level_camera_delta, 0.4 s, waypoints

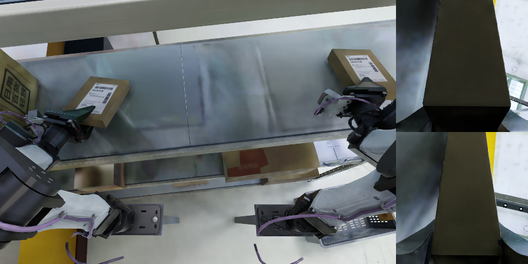R 449 623 362, 0 33 94, 6 -94 33, 34. L -326 628 291, 27 38 89, 2 -92 39, 29. Camera 696, -3 94 34, 100 3 0

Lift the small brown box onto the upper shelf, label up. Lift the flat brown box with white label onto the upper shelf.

R495499505503497495466 L490500510504497509471
